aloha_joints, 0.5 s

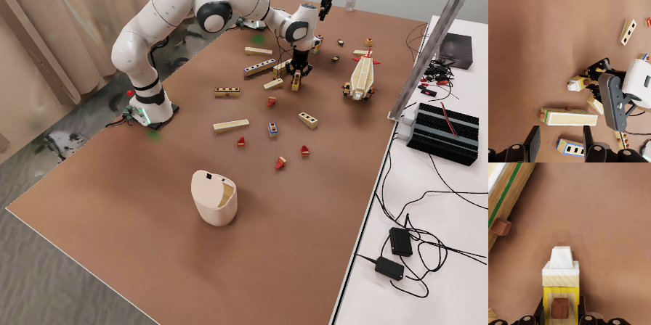R joints 31 53 24 -79 -25 125 -46, 479 13 25, -1 -2 -100, 95 30 -1, 32. L joints -27 -1 13 -134 -56 127 25, 477 274 237, -1 -68 -73, 1 -73 68, 45. Camera 861 -1146 848, -33 52 -78, 87 50 -3
[-0.466, -0.019, 0.218, -2.346, -0.975, 2.219, 0.435, 0.51, 0.543, 0.933, 0.411, -1.373, -0.433, 2.184, -0.807, 0.36]

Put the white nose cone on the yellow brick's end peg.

[-0.466, -0.013, 0.218, -2.340, -0.976, 2.219, 0.435, 0.51, 0.537, 0.935, 0.412, -1.386, -0.437, 2.218, -0.806, 0.00]
